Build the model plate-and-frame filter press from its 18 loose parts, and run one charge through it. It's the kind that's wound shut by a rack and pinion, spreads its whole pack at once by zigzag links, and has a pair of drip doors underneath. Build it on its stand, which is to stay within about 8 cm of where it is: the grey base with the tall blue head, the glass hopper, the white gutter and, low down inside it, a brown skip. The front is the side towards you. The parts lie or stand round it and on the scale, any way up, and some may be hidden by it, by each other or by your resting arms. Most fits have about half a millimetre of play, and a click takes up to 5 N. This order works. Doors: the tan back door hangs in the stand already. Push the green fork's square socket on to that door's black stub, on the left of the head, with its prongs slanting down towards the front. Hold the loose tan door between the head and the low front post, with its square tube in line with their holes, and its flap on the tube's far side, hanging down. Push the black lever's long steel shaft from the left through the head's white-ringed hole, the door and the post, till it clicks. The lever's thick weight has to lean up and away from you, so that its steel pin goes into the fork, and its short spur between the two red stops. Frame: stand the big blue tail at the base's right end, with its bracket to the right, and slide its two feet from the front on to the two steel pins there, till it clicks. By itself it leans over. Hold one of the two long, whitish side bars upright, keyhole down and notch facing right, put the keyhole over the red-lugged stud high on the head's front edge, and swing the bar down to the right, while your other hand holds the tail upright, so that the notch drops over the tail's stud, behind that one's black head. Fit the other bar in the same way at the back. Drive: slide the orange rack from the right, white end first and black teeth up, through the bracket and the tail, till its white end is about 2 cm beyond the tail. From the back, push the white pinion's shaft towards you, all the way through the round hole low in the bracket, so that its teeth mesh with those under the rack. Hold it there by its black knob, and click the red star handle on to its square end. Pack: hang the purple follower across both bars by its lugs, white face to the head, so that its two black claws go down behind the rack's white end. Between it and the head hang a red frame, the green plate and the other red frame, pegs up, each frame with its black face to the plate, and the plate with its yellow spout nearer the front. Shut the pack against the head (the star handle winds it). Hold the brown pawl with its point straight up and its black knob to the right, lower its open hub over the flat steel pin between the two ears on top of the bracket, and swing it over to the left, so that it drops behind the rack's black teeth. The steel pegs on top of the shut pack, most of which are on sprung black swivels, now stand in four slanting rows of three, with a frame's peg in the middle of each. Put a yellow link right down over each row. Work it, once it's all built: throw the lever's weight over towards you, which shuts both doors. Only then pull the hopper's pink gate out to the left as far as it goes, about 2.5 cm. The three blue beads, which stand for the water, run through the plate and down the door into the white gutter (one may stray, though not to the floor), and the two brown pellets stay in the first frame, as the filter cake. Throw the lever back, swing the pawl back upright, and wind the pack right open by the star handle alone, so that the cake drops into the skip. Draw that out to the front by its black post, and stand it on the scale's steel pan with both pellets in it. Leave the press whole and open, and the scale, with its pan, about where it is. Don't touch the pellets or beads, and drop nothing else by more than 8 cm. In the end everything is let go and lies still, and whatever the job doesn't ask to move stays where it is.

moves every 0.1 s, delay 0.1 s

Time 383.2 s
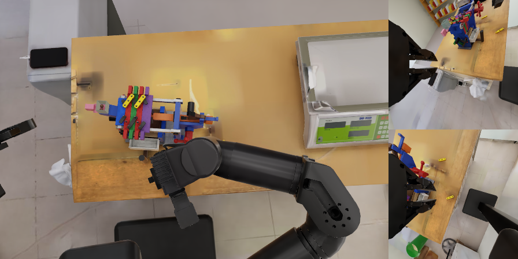C578 R483743271491599511409496459027e566665250 L390724303528582551410541483021e328684205

R502526479501487500500
R499524484501487500500
R497523490502488500500
R496521490501490499500
R498517491501492499500
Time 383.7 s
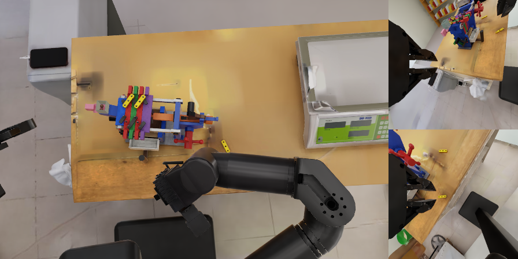C578 R483756264488598513420498440027e567672252 L390724303528582551410541483021e328684205

R499509495500495499500
R498508498500497500500
R497509501
R498509500500498499500
R498507500
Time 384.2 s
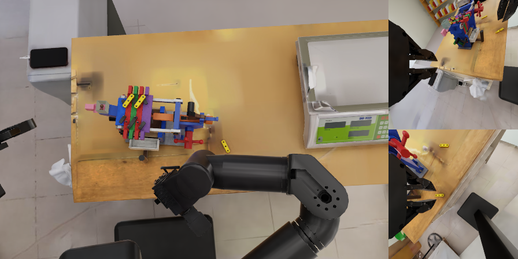C578 R482761263488598513424499435027e566674254 L390724303528582551410541483021e328684205

R498507502e498509504
R498507501500499500500e499510503
R498506501
R498505501
R499503501
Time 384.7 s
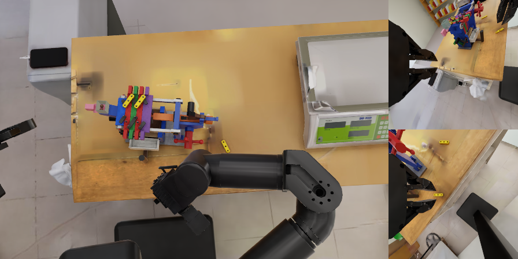C578 R481764263488598513425500434027e565677256 L390724303528582551410541483021e328684205

hold
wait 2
R499509503501499500500
R498516504
R498518502501500500500
R499511501
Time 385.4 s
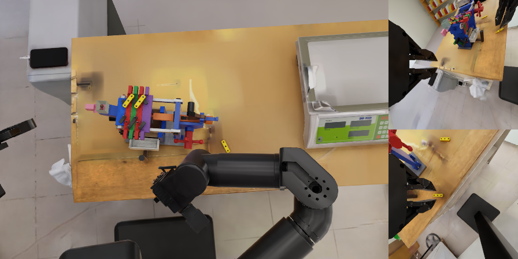C578 R481768265488598515426501433027e564679257 L390724303528582551410541483021e328684205

R499509499
R498509500
R499509500
R499507500
R499507501
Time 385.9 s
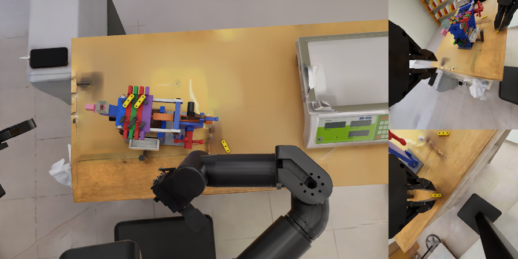C578 R480773265488598515426501433027e563682258 L390724303528582551410541483021e328684205

R499504500
R500504500
R499505501e500508501
R499505501e500508501
R499502500500500500472
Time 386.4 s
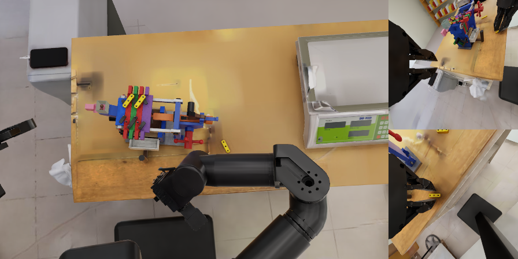C578 R480775266488598515426501433027e563684258 L390724303528582551410541483021e328684205

R500500500500500500472
R501501501500500500480
R501499501500500500489
R501499500500500500489
R501499501500500500489
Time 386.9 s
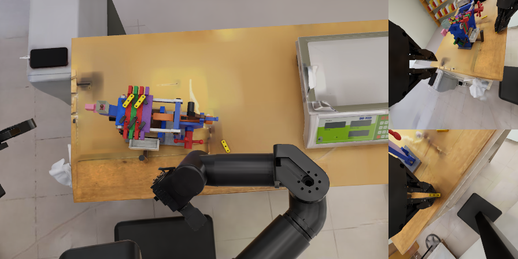C578 R479775266487598514426500433012e563684258 L390724303528582551410541483021e328684205

hold
hold
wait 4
R500488500
R500477500
R501460503501501500490
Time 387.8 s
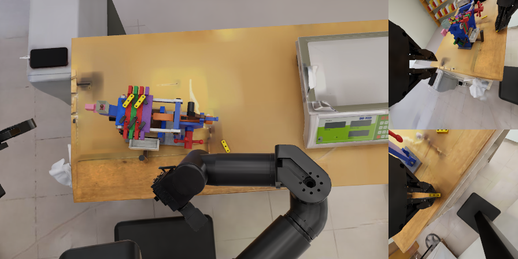C578 R480774265487598513426500433012e563684258 L390724303528582551410541483021e328684205

R502449503501502500490
R498444512502503500490e502481495
R495444519502504500490e497483499
R489447525502505501490
R487449529502505500490
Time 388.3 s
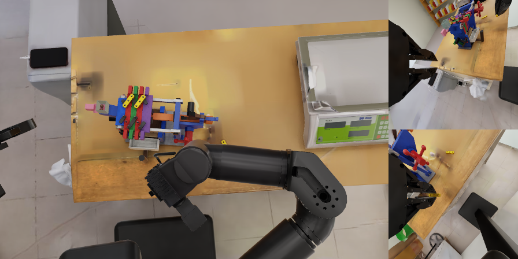C578 R479748269488598513422499438012e563673256 L390724303528582551410541483021e328684205

R484453533502505500490
R482455535501505500490e475485513
R480459537501506499490e471488515
R476463538500506500490
R474467539500506500490
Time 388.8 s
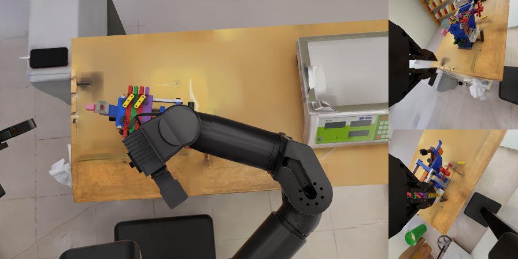C578 R471725285490598514416500445012e552664261 L390724303528582551410541483021e328684205

R473470541501506500490
R474481536501505500490
R477491528500505500490
R482497521499504500490
R486499516e476492503
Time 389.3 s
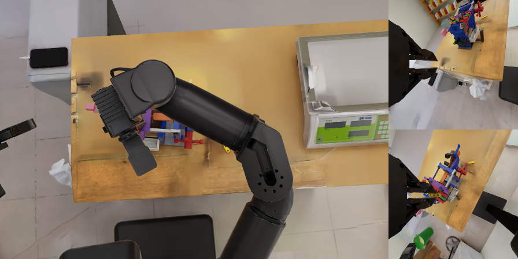C578 R458714302491598516411499454012e535659267 L390724303528582551410541483021e328684205

R491500510500502499490e483490499
R495504507
R495509504
R496511503
R496509502
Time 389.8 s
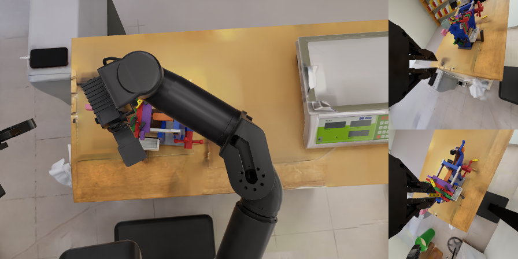C578 R454716306492598516410500456012e528658268 L390724303528582551410541483021e328684205

R497506501
R499506500
R500507500
R500508499e500499499
R500508500e500499500
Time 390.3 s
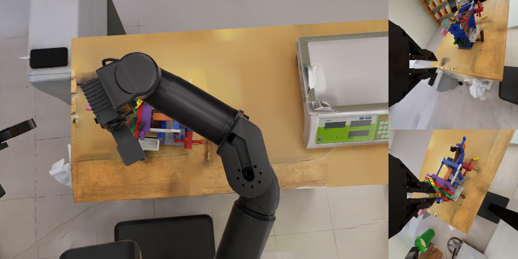C578 R453718307492598516410500456012e527659268 L390724303528582551410541483021e328684205

R501506501
R500504500
R500503499
R500502499
hold
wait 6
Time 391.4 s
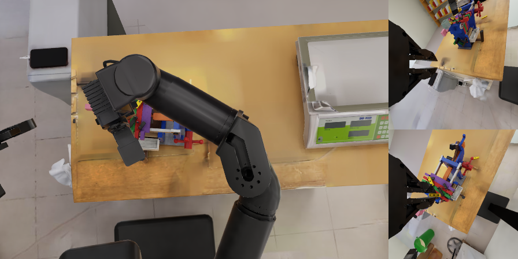C578 R453720307492598516410500456012e527659268 L390724303528582551410541483021e328684205

R500502500
R500504501
R500505501500501500490
R500506501
R500506500501500501490
R501505501
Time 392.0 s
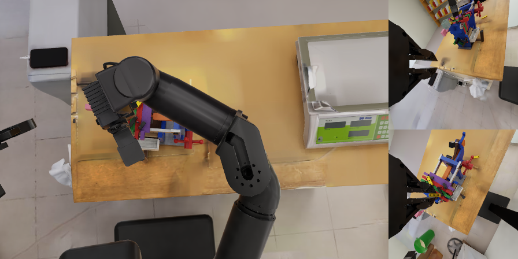C578 R453723307492598516410500456012e528660269 L390724303528582551410541483021e328684205

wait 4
R500500500
hold
R500502500
R499504500
R500505500
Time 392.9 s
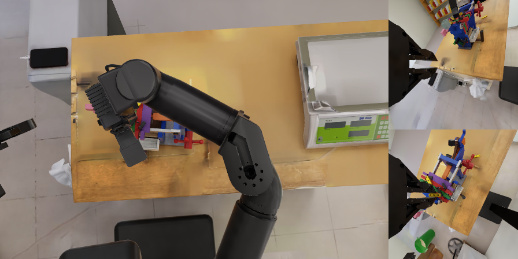C578 R453724307491598517410500456012e529661269 L390724303528582551410541483021e328684205

R500505500
R500503500
hold
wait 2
R500502499
R500503499
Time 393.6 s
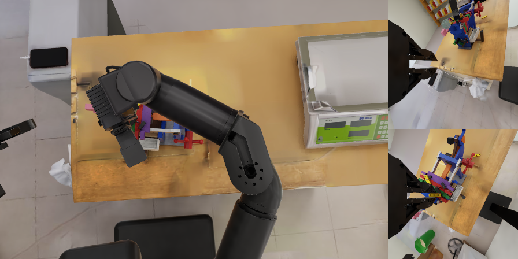C578 R453726307491598517410500456012e529662269 L390724303528582551410541483021e328684205

R500504500
R500504500
R500503500500500500514
R500501500500501500508
R500500500500501500506
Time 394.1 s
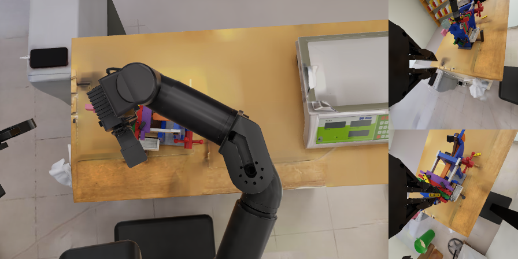C578 R453727307491598517410500456015e529662269 L390724303528582551410541483021e328684205

hold
hold
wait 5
R501488498
R502477496
R511462496
